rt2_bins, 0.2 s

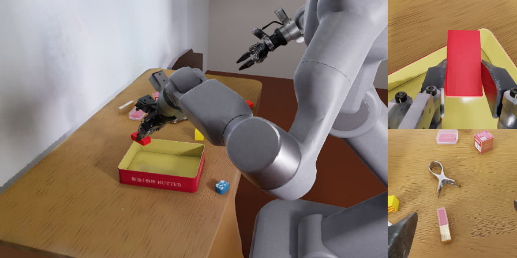R 290 -326 210, 76 24 -60, 27 -96 -4, 88. L 513 95 100, 60 -27 -75, -42 -91 0, 30. Camera 121 877 643, 24 -83 -51, -96 -28 0

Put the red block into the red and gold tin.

0 128 128 128 128 128 128 0 125 115 99 127 129 129 211
